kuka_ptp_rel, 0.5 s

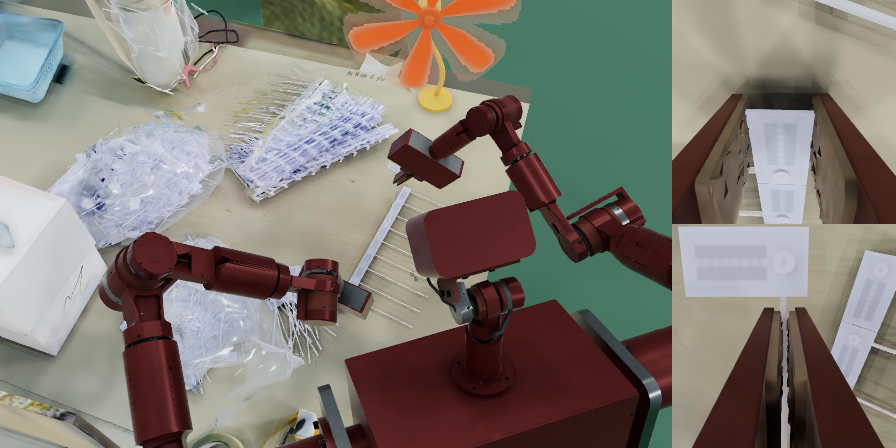R joints -19 86 74 -65 32 86 50, 617 -150 78, 31 37 -87, -46 -74 -48, 1. L joints -33 91 35 -102 -76 46 114, 387 56 17, 20 -19 -96, 70 72 0, 19. Camera -138 226 1161, 52 -16 -84, -29 -96 0

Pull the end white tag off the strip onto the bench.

R: PTP_REL {A1 -4.47, A2 2.76, A3 5.67, A4 -2.92, A5 -0.56, A6 -0.86, A7 15.97}
R: GRIP(0.0)
L: GRIP(11.1)
